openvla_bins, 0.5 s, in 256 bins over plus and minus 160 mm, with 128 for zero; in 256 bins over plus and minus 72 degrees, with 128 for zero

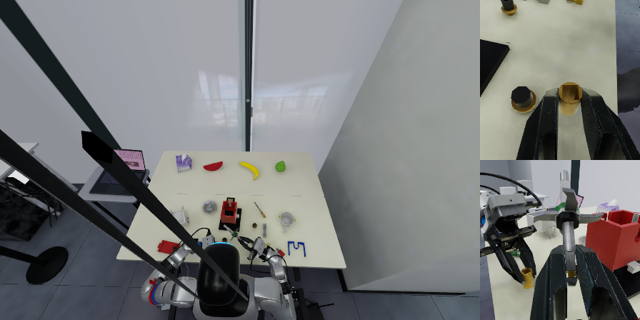R 3 365 832, -87 -41 29, 50 -67 54, 10. L -93 431 892, 87 21 44, 16 72 -67, 17. Camera 1005, -3 -67 -74

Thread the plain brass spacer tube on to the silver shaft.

122 102 119 139 87 126 0 105 63 65 125 140 126 0
